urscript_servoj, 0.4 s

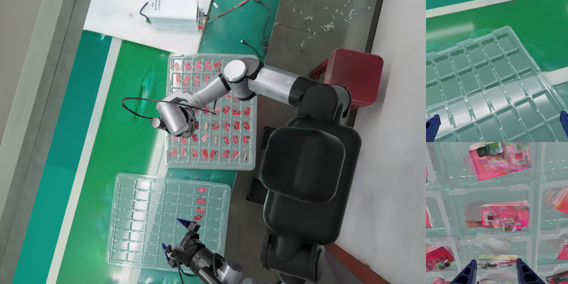R joints -67 -24 56 -60 -66 91 -55, 379 -102 46, -13 -2 -99, 17 -98 0, 35. L joints 24 35 27 -143 57 59 96, 343 314 229, 79 -23 -56, -26 -96 1, 103. Camera 262 7 1360, 1 -4 -100, -97 -25 0
servoj([-1.1738, -0.4197, 0.9749, -1.0431, -1.1570, 1.5877, -0.9525]) # right
rq_move(168) # right
servoj([0.4252, 0.6191, 0.4742, -2.4982, 0.9866, 1.0329, 1.6760]) # left
rq_move(0) # left

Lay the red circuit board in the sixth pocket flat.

servoj([-1.1747, -0.4213, 0.9723, -1.0423, -1.1606, 1.5896, -0.9509]) # right
rq_move(181) # right
